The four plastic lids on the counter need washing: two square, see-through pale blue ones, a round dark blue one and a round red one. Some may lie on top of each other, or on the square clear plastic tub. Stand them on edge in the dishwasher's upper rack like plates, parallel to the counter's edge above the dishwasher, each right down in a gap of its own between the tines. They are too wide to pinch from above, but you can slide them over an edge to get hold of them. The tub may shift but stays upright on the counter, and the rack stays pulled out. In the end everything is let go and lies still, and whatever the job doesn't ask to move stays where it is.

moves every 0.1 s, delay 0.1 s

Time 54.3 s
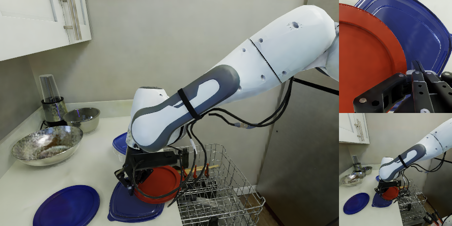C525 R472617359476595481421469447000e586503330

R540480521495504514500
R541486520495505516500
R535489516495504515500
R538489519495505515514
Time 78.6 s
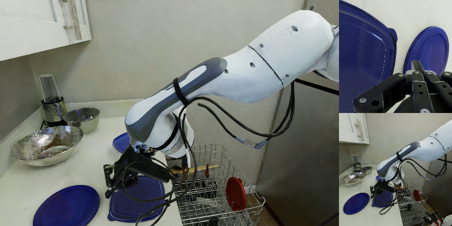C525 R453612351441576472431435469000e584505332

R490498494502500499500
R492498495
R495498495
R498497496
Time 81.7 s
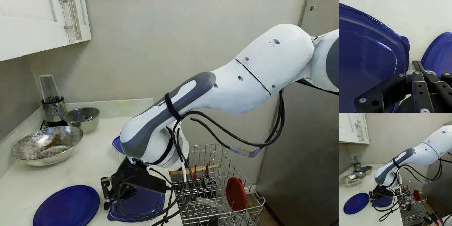C525 R453622349444578473429437468000e580508334

R525503516
R531501516
R533499514
R533496511
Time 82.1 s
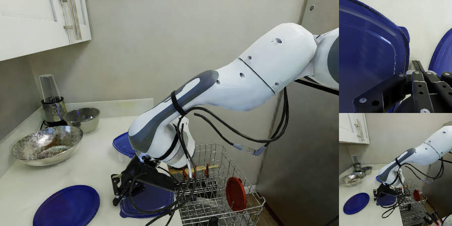C525 R460624355443578474429437468000e583507335

R533495510
R532495509
R527495507
R522495505
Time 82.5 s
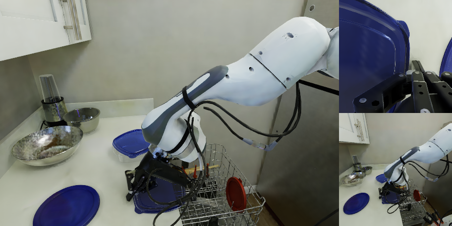C525 R470623359443578474429437469000e588504334

R515479502
R509463500
R518461505499500505500
R530467510498501508500
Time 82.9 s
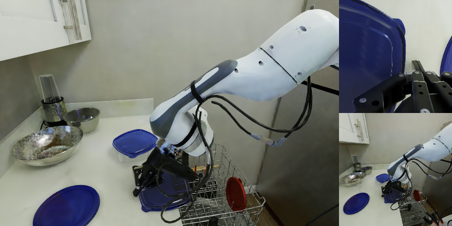C525 R473617360442577473430436468000e593500331

R537478512497502508500
R543489515497502510514
R544495517497502511500
R544497517497502512500
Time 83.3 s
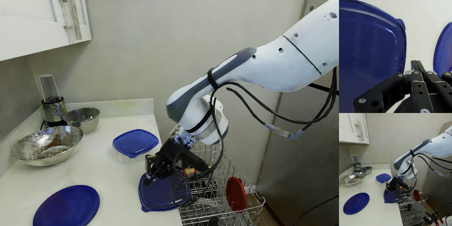C525 R485613365436571472434430473012e600496327

R531497512498501510492
R530496513499501510491
R531495513499501511493
R536495516498502513500
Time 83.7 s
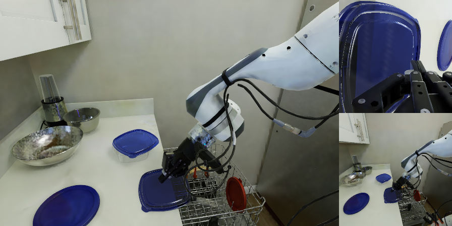C525 R496614369430565470439424477005e604495325

R528495514499502511500
R530495516499502511500
R530495516499502511500
R535496518499502513495
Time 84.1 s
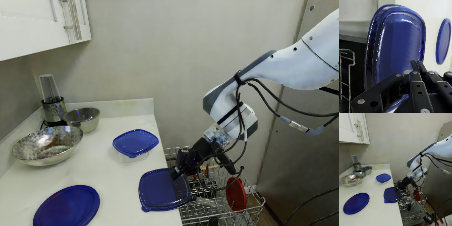C525 R507614373425558469445418481006e607494325

R526496516500502510514
R527501517498503515517
R527504517496503519519
R523511515495503524529
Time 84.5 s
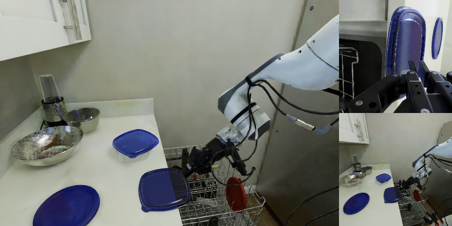C525 R517613376418547467455412486021e609495329

R519519517494503526520
R510524516494503528536
R503527516493502528527
R487525513494502526522
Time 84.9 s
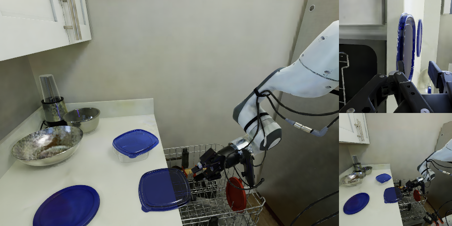C525 R525617376409523465477403494050e610500342

R475521513495503523512
R469517511497503519500
R468512509499502514500
R470507509501502509500
